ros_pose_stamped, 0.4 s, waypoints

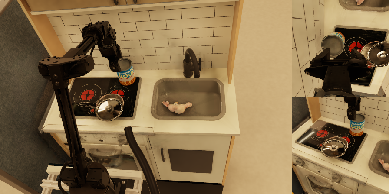R 414 23 119, 12 0 -99, -99 -10 -12, 49. Camera -191 -258 715, 60 21 -77, 14 -98 -15
pose: {position: {x: 0.4135, y: 0.0232, z: 0.1192}, orientation: {x: -0.739, y: 0.671, z: -0.047, w: 0.041}}
gripper: {position: 0.0494}

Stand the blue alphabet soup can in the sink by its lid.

pose: {position: {x: 0.4309, y: 0.0554, z: 0.1122}, orientation: {x: -0.736, y: 0.674, z: -0.045, w: 0.045}}
gripper: {position: 0.0505}
